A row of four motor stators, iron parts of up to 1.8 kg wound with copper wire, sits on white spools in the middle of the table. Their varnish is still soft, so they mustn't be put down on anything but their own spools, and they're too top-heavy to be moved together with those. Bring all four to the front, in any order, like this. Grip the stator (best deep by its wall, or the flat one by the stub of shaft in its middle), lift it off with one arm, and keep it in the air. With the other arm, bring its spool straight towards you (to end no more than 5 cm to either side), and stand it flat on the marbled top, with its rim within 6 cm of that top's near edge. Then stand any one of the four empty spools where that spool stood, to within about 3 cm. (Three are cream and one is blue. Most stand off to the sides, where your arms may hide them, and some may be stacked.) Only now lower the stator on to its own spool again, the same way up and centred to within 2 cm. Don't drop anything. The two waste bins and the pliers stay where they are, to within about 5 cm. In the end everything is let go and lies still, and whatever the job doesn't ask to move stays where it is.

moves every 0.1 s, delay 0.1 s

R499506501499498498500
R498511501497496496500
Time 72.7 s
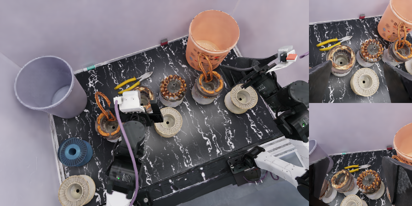C572 R561642329446494584577538552088 L490658303506527596597478501088

R496523502494492491500
R495534503492489487500
R492543504490486483500
R491547503490483480500
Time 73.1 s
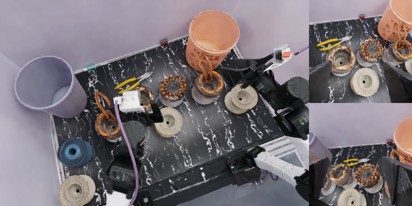C572 R561649331441505580576536554088 L490658303506527596597478501088

R491549501490481479494
R492547500491481479494
R493542498493480479493
R494538497495480480500
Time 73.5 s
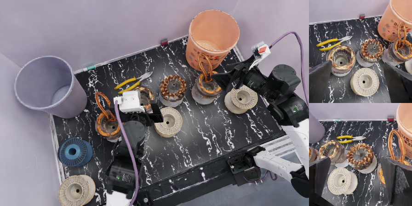C572 R559667333433529568574530560082 L490658303506527596597478501088

R496536498496480479500
R498537499496480479500
R499538500496481479500
R500540501496481479500
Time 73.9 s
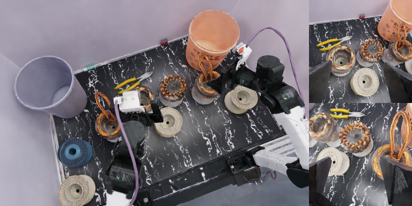C572 R558683334430551551567521571081 L490658303506527596597478501088

R501541501497481478494
R502540501498481478494
R502538502498481478494
R503534502499483480500
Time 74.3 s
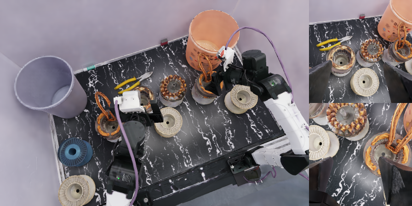C572 R559696335436567538561515578075 L490658303506527596597478501088

R502525501500485483500
R502519500502487485500
R502513501503489488500
R501510503503491489500
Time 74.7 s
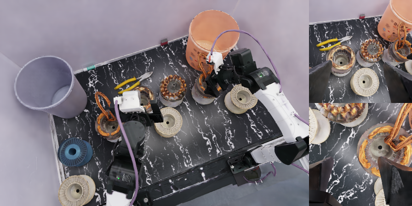C572 R560706335442577528553509584074 L490658303506527596597478501088

R500509503503492491500
R500507503502493492500
R500503502502494494500
R500501502502495494500
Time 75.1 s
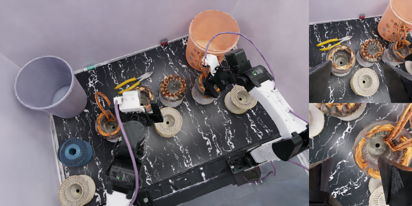C572 R560710336447581525549506587074 L490658303506527596597478501088

R499501503502495495500
R499502502502495494500
R499503502502494494500
R499501502502495495500
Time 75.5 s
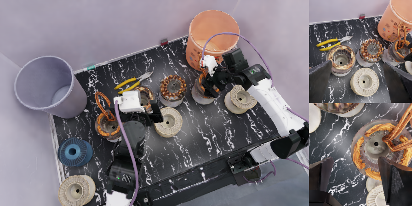C572 R561712336450583523548505588074 L490658303506527596597478501088

R498498502502496497500
R498495502503497498500
R498494501503497499500
R497494501503497499500
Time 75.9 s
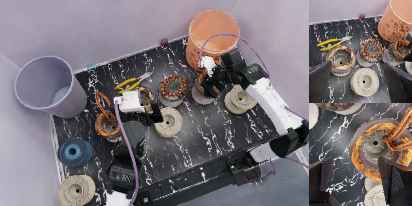C572 R561713337451584522547504588074 L490658303506527596597478501088

R497494501502497499500
R497494501502498499500
R499495501
hold
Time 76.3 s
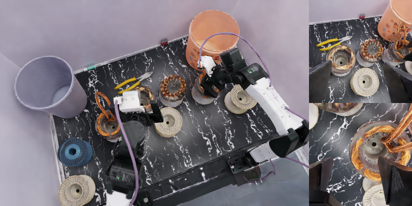C572 R560711337451584524545501589074 L490658303506527596597478501088

R501502499
R501502499
hold
hold
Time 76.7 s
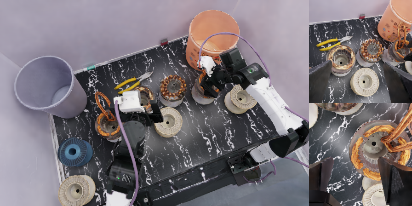C572 R560712337451584523545501590074 L490658303506527596597478501088

hold
R500504500
R500508500499500499500
R500517500498500498500
R500525500498500496500
R500532499497500495500
R500536500497500494500
R500535502498500494500
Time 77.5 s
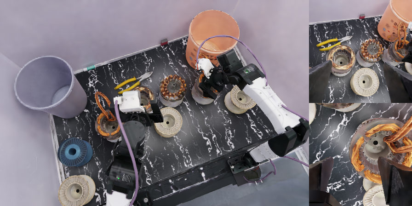C572 R561719336456588519544502590074 L490658303506527596597478501088

R500535503499500495500
R500534503499500495500
R500534502499500495500
R500531503499500495500
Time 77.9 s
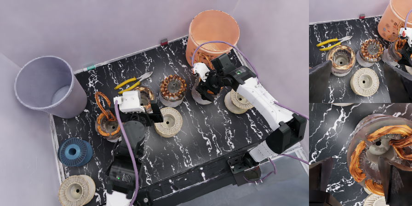C572 R561727336460590517544502590074 L490658303506527596597478501088

R500528502499500496500
R500522502500500497500
R501518501
R501514500500500498500
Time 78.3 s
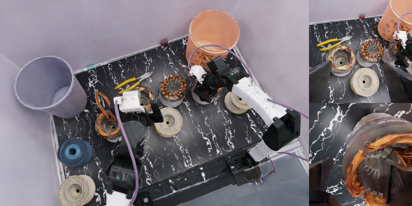C572 R561733336464592516544502590074 L490658303506527596597478501088

R501513500
R500511500500500499488
R500510499500500499488
R501509499500500499491
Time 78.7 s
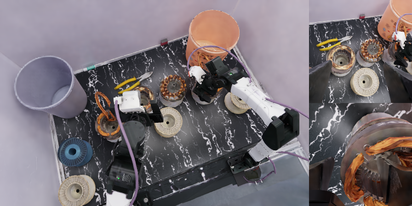C572 R560734337464592517544501590063 L490658303506527596597478501088

R501509498
R501509498
R501509498
R501507498499500500460
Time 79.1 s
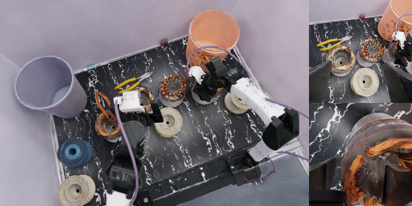C572 R561735337465592516544501590062 L490658303506527596597478501088

R500504499499500500460
R500501501500500500460
R499501501500500500466
R500501501500500500466
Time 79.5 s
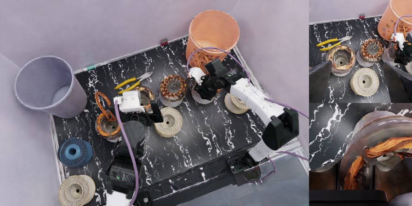C572 R561736336465592516544502590035 L490658303506527596597478501088

R500500501500500500466
R500495501
R500490501
R500481501
R500471501
R500466501
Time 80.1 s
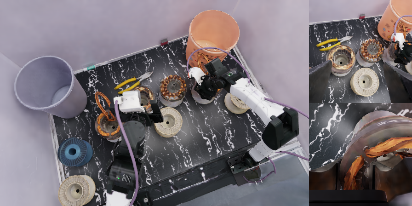C572 R561735336465593514544503590035 L490658303506527596597478501088

R500462501
R500464501503500502490
R500464501505500503490
R499465502506500503490
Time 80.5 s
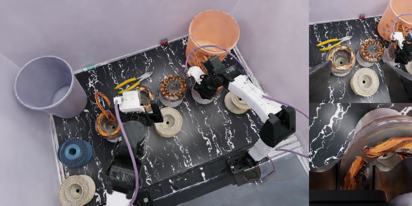C572 R561735336467594511544505589035 L490658303506527596597478501088

R499465503506500503490
R499465503506500503490
R499465503506500503490
R498466505507500504490
R495467510509500505490
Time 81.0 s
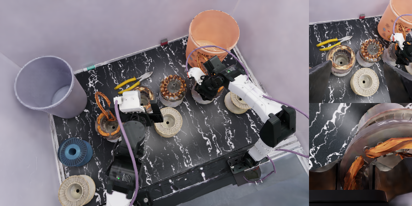C572 R563734332470595505545509589035 L490658303506527596597478501088

R492469516512500506490
R491471519513500507490
R491475519513500507490
R493480515511500506490
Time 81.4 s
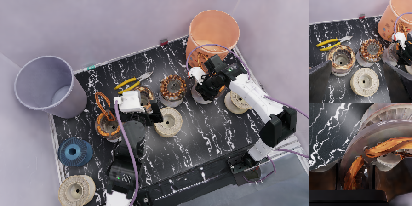C572 R562730333469595507544508589035 L490658303506527596597478501088

R495485512509500504490
R496491510507500503490
R497497509504500502490
R498501507
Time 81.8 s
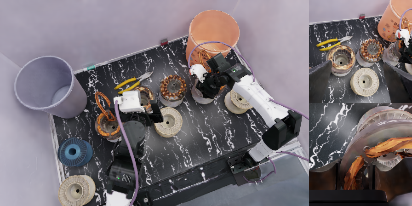C572 R561726335465593513544504590035 L490658303506527596597478501088

R499502505
R498503503
R499503503
R499503502
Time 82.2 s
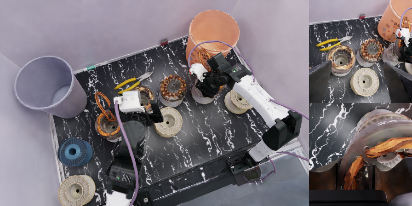C572 R560726335464592514544503590035 L490658303506527596597478501088

R500503502
R500503501
R500503501
R500503501
R500503501
R500503501
R500503501
R500503501
R500503501
R500503501
R503497494500501500490 L506506503500501503500
R506492487500502500490 L511512505501502507500
R512485477501504500490 L520522509502504512495
R519478467501506501490 L525528514504504517495
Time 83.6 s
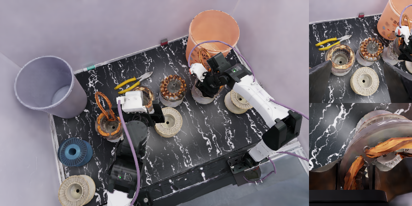C572 R560726336464592515544503590035 L493662303508529595598481498087

R522476463501507501490 L521520514506503516500
R529475458500509501490 L520515515509502517500
R532479457498510500490 L520514517510502517500
R534488459497511499490 L522519518509502518500
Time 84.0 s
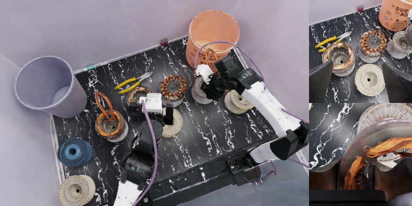C572 R565716329462590522548499588035 L501671306510528596600497491084

R539497459494512498490 L524523519509503519493
R545502463494514497490 L525523520510503519493
R546505468494514497490 L523521518510503518495
R545505468494515497490 L525520518511503518500
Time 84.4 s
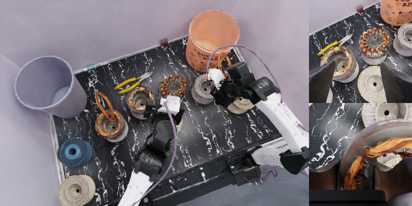C572 R574712320463589525556500583035 L510682309511526596598515484077

R543504466495514498490 L525520518511503518500
R538505467495513498490 L524519517511503517500
R538506464494512498490 L525521516511504517492
R537506463494513498490 L526521515512504518492
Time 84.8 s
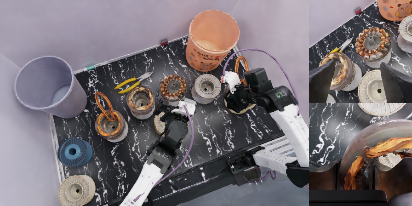C572 R585708314466589531565499576035 L519691313513523596592533480075

R534509465493512498490 L525519513512504516495
R534510464493512499490 L526520513512504517500
R534511464492512499490 L526521512512505517500
R531513467492511499490 L524518512512504515500
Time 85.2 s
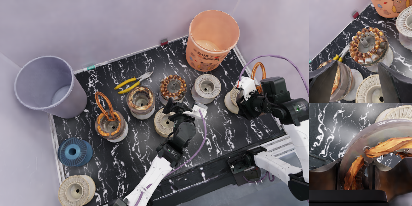C572 R595704305469587537574498567035 L528701316517518597583550476069

R524515471491509499490 L526521510512505516493
R518517475491506499490 L527522510513505516493
R512518481491503499490 L525520509512505515495
R507520489491501500490 L525522508512506515500
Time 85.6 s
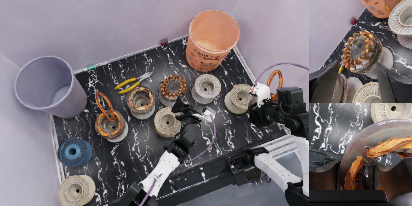C572 R602702298473587541581497558035 L537711319522514597572564474063

R502520494491499500490 L525521508513506516500
R499521498491498500490 L524518507513506514500
R498521499491498500490 L528522507512507515493
R498521499492498501490 L529522507512508515493
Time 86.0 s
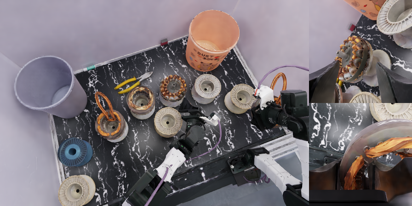C572 R603702296474588541582497557035 L544721321526511596559577476061

R498520499492498501490 L528518507512508514495
R498518500492498501490 L528513508512508512500
R498512502495499500490 L526503508513508509500
R498506504 L525495509513507506500
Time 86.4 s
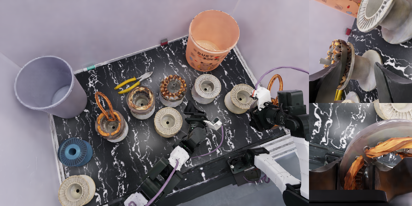C572 R603706296473590534581502559035 L550734323531510594542588476056

R499502502 L522493507512506504500
L520493506510505503500
L516491504508504501500
L515491504507504501495
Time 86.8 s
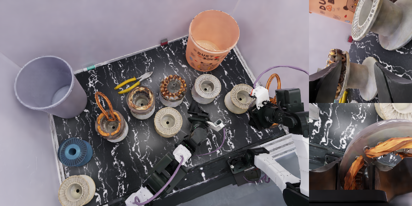C572 R603707296473590534581502559035 L553736324534507594537591480056

L513491504506504500495
L514493504506504501500
L514496504506504501500
L514498504506504501500
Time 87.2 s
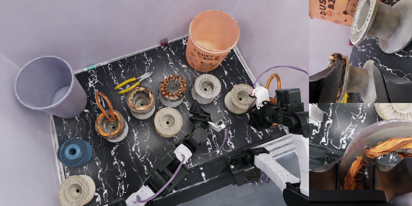C572 R603707296473590534581502559035 L555736324536506593534592481052

L513496503505503500500
L512493502505503499500
L510490501504502498500
L509488502504502498500
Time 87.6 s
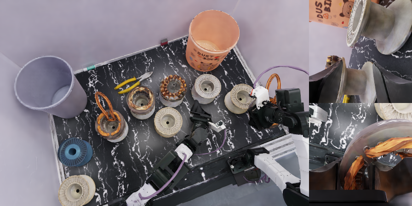C572 R603707296473590534581502559035 L556738325537506593531593482052

L508490502504502498500
L508490502504502498500
L507491501503501498500
L505495500
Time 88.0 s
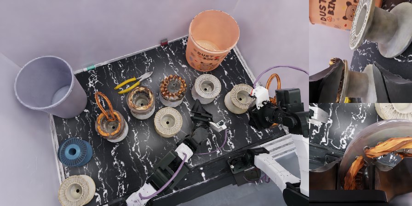C572 R603707296473590534581502559035 L558736325539502592533593484052

L502499500
hold
L499502501
hold
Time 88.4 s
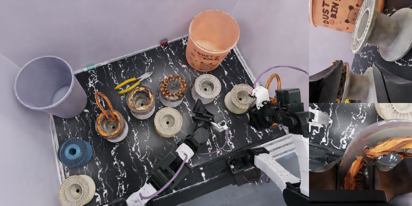C572 R603707296473590534581502558035 L559735325539502592533593484052

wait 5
L499501502501500503500
L500502503502500505500
L502504506504500510500
L503507508505500513500
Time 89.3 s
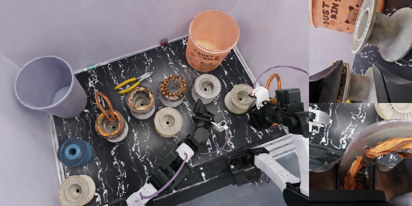C572 R603707296474590534581502558035 L559736326539502592530594486052

L504508511507500518500
L505508512509501521500
L506506516509501522500
L506505519509501521500
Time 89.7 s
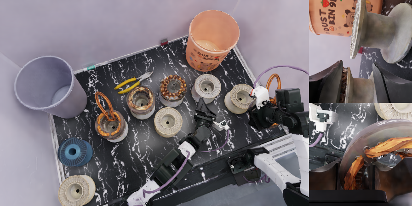C572 R603707296474590534581502558035 L562739328540502592513599492052

L505502523507500516500
L505501525505500512500
L504503521502500508500
L503505517499501506500
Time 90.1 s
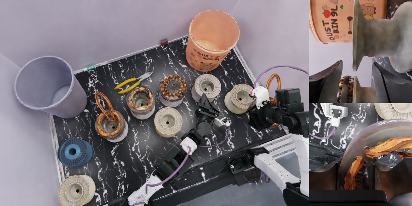C572 R603707296474590534581502558035 L565738335539499592502600500052

L501507510498501504491
L500509506497501504491
L499509503497500503494
L498509503497500503500
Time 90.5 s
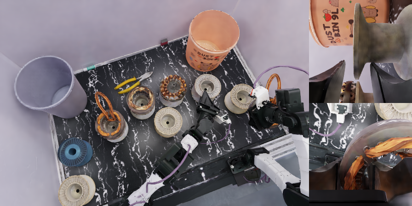C572 R603707296474590534581502558035 L566738337540500592500600500043

L498508502498500502500
L498507502
L497506502498500502460
L498504502499500502460
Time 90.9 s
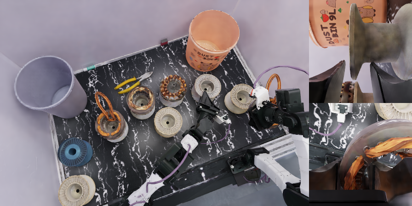C572 R603707296474590534581502558035 L566739337540501592499600499030

L498501502499500501471
L498508500497500502486
L498505499498500501486
L498505499498500501486
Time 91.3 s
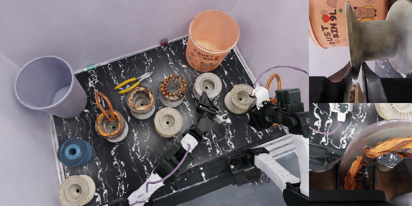C572 R603707296474590534581502558035 L566738338540500592499600500015

L498497499
L498488499
L498479499
L498471499
L498472498
L498472498502499498490
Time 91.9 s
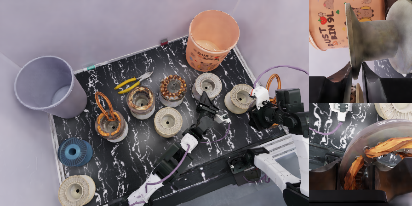C572 R603707296474590534581502558035 L566738338540507591494600495015

L498471498504499496490
L498471498504499495490
L498471498504499495490
L498471498504499495490
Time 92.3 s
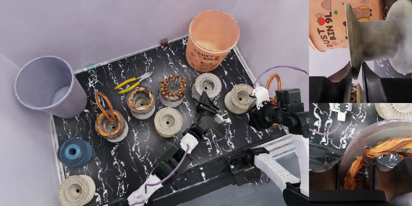C572 R603707296474590534581502558035 L566738338540508591493600494015

L498472498505499495490
L500472499506500494490
L501474500506500494490
L501479500505500495490
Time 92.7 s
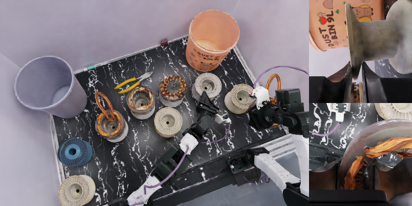C572 R603707296474590534581502558035 L565735338540507591494600495015

L501485500504500496490
L501491500503500497490
L501496500
hold
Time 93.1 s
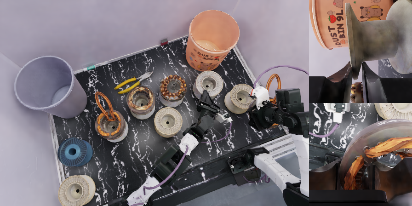C572 R603707296474590534581502558035 L565731338541503591498600498015

hold
L501502500
L501502500
L501502500
L500502500
L500503500
L501502500
L500502500
L500502500
L500495495500502500490
L500487490500503500490
L501477475500508500490
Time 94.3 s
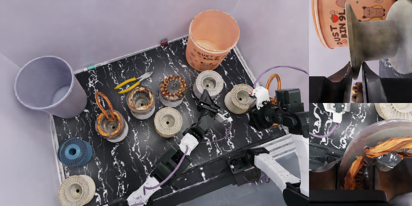C572 R603707296474590534581502558035 L564731337541503591497600498015

L502465462500513500490
L503467453501516499490
L508474449501519498490
L513489447501520499490
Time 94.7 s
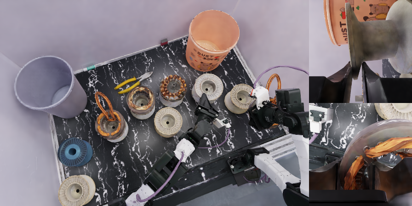C572 R603707296474590534581502558035 L562720325550502587498600499015

L514502447500520500490
L513505448500520501490
L512500449500520500490
L519497452502519498490
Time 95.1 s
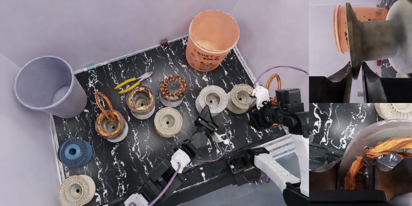C572 R603707296474590534581502558035 L564723310564506577496600496015

L528498456502518497490
L535503459502517497490
L538515464501515499490
L539524470500513500490
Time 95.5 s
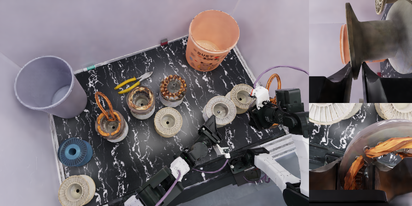C572 R603707296474590534581502558035 L572721299573501568499600499015

L539532475499511501490
L538544480498510503490
L537545483499509502490
L529532488500507500490
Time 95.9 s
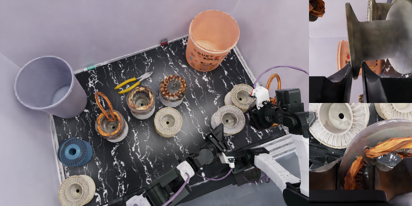C572 R603707296474590534581502558035 L582730292579504561497600498015

L519526493501505499490
L511521497501504499490
L508517499502503498490
L507519499501503499490
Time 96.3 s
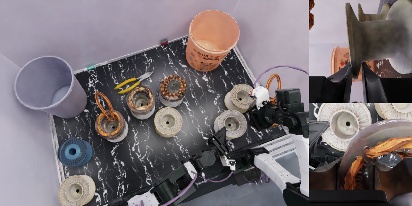C572 R603707296474590534581502558035 L585736291580503559497600498015

L507517498501503500534
L506512498501502500534
L506509498501502500531
L505516498499502502500
